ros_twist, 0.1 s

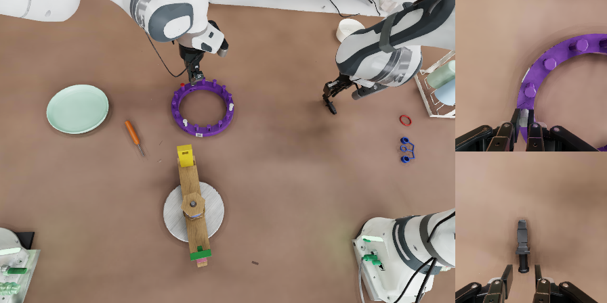R 504 -456 41, 7 3 -100, -39 92 0, 32. L 541 39 46, -3 1 -100, -92 -38 2, 13. Camera -3 7 706, 38 -11 -92, -4 -99 10

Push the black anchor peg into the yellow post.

right_twist: {linear: {x: 0.002, y: -0.002, z: -0.029}, angular: {x: 0.00, y: 0.00, z: 0.00}}
right_gripper: {position: 0.031}
left_twist: {linear: {x: 0.000, y: 0.000, z: 0.000}, angular: {x: 0.00, y: 0.00, z: 0.00}}
left_gripper: {position: 0.000}
